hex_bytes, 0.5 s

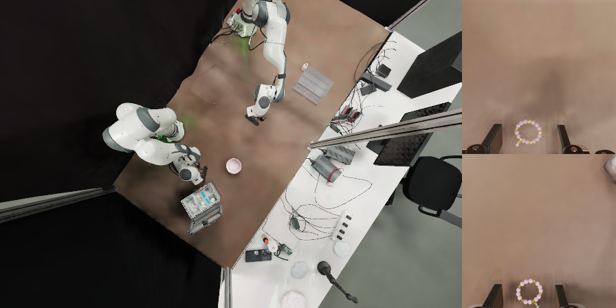R -266 1273 -89, 0 100 0, -20 0 -98, 51. L 199 1278 344, 0 100 1, -80 -1 60, 54. Camera 1294, 0 100 3, 100 0 0

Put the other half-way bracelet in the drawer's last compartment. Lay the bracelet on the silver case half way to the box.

8087FF84C8008008007AF8077FC8497F5805804D8D
